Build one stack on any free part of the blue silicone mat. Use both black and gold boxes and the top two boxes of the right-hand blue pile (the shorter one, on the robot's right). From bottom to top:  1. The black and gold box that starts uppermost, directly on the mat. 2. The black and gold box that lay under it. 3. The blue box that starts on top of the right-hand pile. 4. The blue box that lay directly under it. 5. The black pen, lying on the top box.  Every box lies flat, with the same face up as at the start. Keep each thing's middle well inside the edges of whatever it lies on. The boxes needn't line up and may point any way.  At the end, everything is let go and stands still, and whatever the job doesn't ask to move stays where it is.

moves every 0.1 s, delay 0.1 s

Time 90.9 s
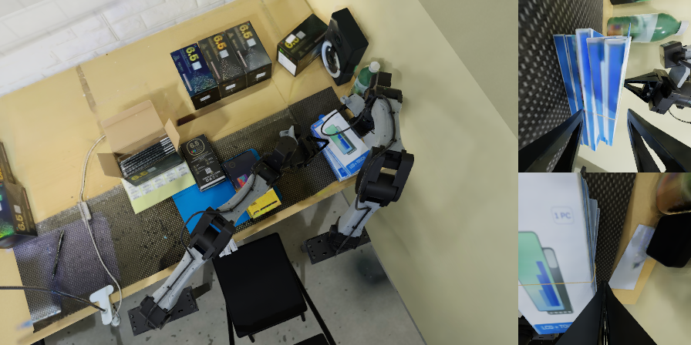C576 R584767352495600503581503559000 L550767342586533538525407525059

L506503494
L505505494
L502507496
L500506498
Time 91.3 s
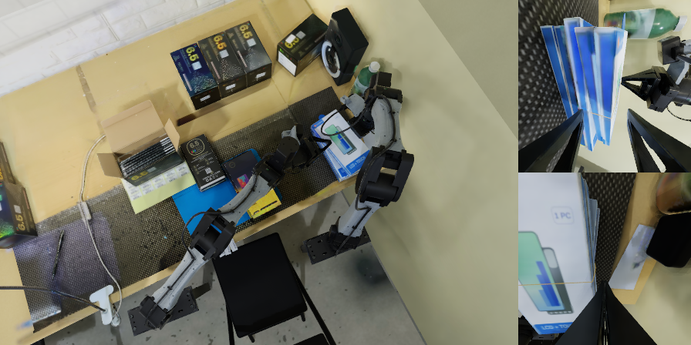C576 R584767352495600503581503559000 L552766340587532537525406524059

L499506499
L499505499
L499505499
L499505499
L499505499
L499505499
L499505499
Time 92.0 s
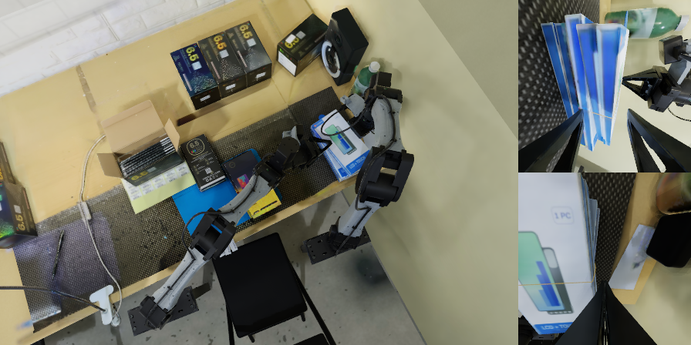C576 R584767352495600503581503559000 L552766340587533537524406525059

L499505499
L499504500
L500503499
hold
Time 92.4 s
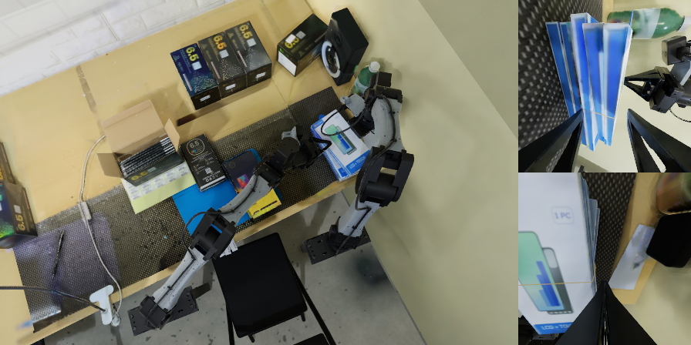C576 R584767352495600503581503559000 L552767340587534537525407527059

hold
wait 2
R500500500500500500540 L500498500501501500509
R500500500500500500540 L500498500501501500509
R500500500500500500540 L500498500501501500505
